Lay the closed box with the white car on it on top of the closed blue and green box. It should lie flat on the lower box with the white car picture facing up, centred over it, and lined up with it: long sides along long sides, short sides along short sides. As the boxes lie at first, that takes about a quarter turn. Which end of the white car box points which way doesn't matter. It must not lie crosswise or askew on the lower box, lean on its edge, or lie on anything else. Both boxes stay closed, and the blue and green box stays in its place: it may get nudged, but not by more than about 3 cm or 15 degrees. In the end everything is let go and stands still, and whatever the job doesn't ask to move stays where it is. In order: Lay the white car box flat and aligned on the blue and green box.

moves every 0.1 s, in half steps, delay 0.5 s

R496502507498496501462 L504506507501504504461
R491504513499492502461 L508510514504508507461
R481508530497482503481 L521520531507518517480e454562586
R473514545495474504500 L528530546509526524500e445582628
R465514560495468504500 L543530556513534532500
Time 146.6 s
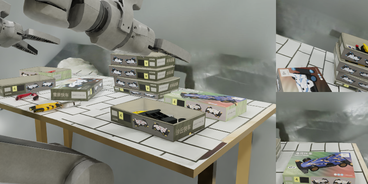C512 R518514430558536573578502437119e400472317 L421514509561536571579468448119e327471376

R463514569493464504500 L545528564516538533500
R464516570493462504500 L544522567516540535500
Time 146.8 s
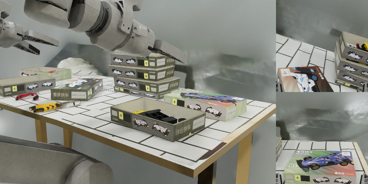C512 R517516431554538575580502440077e402475316 L422517512562538569579473444077e324475382

R464514570492462502500 L538520568515538539500
R466514570492462500500 L534514567514538542500
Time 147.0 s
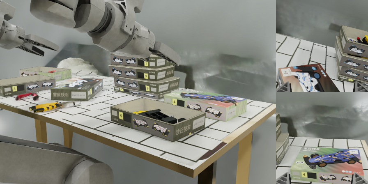C512 R514517435549540577584502446079e406479316 L423520515563541565576480439079e321481391

R466514570491462498500 L527508567516536541500
R468514571489462497500 L523504566515536539500
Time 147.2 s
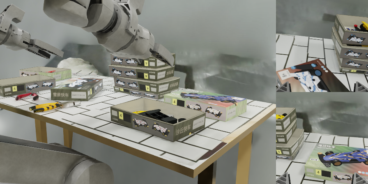C512 R510519441538543582590503457079e415486316 L427524521566546559569491428079e317489408

R464512572489462497500e650536547 L519506561514536542500
R468510571488464493500 L513502561512536542500
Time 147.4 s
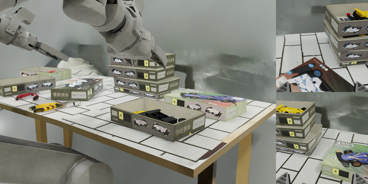C512 R505522448525546585595503470079e426494317 L431527526568553551559503419079e315492428

R468512569487464491500 L513496561512534542500e534358648
R468510571487464491500 L509490560512534542500e547348628
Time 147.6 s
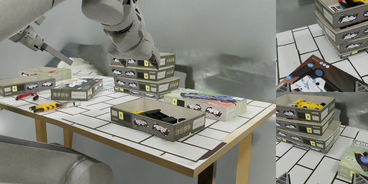C512 R500524456511550586599503486079e443502322 L434529534565563543543516411079e314487452

R470510571487466489500 L504482565513534540500
R471508568486468487500 L505474563512532536500
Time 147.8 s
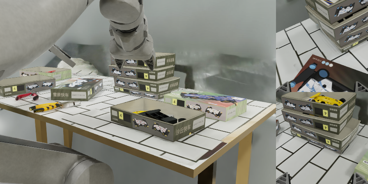C512 R495526464499554584600502499079e457505327 L436532538561571537528524407079e315478469

R471504568486470487500 L507462569516528533500
R475502565486474487500 L509456570516530533500
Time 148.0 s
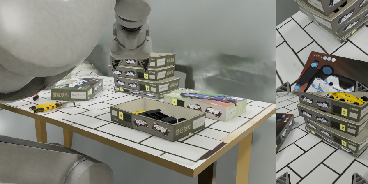C512 R491528469492557582600501510079e467506332 L437534540556577531516527405079e318468480

R476500561486478487500e583460610 L514456563512534534500
R475500557486480487500e568458608 L518458555509534533500
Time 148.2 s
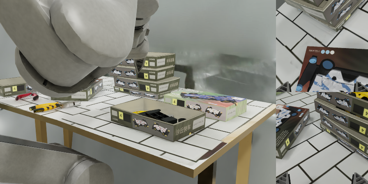C512 R485531477481563575597499525079e482505342 L437537544544586524494530405079e326452493

R481498557487482485500 L522460548508532527500
R468500557486482487500 L513480532503530526500
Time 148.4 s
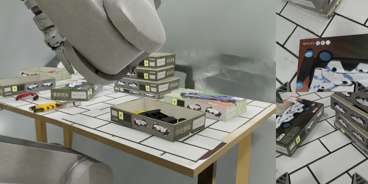C512 R479534483475568568593498536079e491503353 L435538548535591522481530407079e332446500

R462502558486484487500 L505494524502530529500
R459502561484486486500 L502492529504532528500
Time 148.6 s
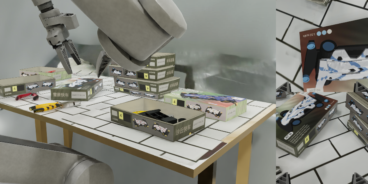C512 R475535486471572563590498543079e497501361 L433539551526594521469529409079e338444504

R460502563482486482500e526398638 L503482534503532526500
R464496562485488483500 L501490527501530527500
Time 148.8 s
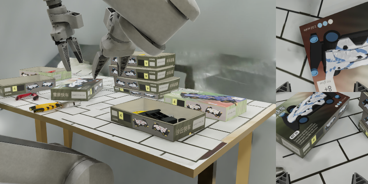C512 R472537491471577557587497549079e502497371 L434536555518596520456526414079e345442508

R458494558486488487500 L503494524501530525500
R463498538490492493500 L506496515500522516500
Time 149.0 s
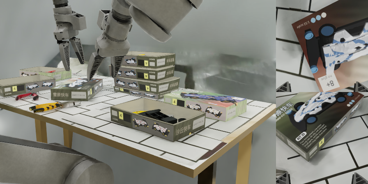C512 R464541495469583546582499557079e508489385 L432540556505598517441517421079e354436512

R472494525495496495500 L507496509500514508500
R484498509 L502500501499508504500
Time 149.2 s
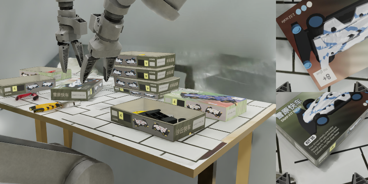C512 R460544498471587540580499560079e509482395 L430541557498599516433511426079e359432513

R497496505e504486507 Le510488499
Re506490500 L501500496e506490498
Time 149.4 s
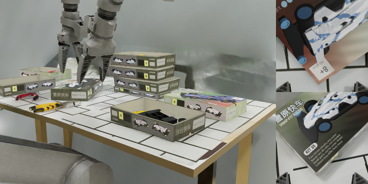C512 R456545503474591533578499563079e508475406 L428542559490598517425503434079e366427514

R504498505 L507494502
L504498499
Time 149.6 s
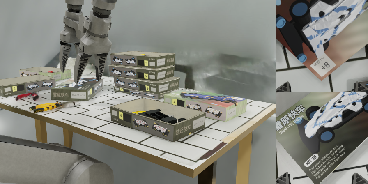C512 R453544505475592531576500564079e505472412 L429542561487598518422501438079e369425515

L504500499
hold
